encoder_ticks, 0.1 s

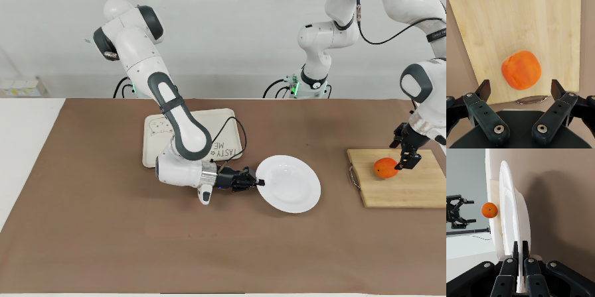R joints 9 46 21 -87 75 129 -35, 625 95 69, -5 94 -34, 2 -34 -94, 6. L joints 1 5 9 -118 -2 124 -66, 549 550 114, -1 0 -100, 99 -17 -1, 87. Camera 1077 -33 882, -59 0 -81, -1 100 1
2152,2567,2282,1064,2907,3519,1648,6,2065,2107,2153,705,2027,3463,1302,87

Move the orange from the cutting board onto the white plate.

2131,2547,2299,1035,2923,3496,1633,0,2065,2104,2153,702,2026,3463,1302,87
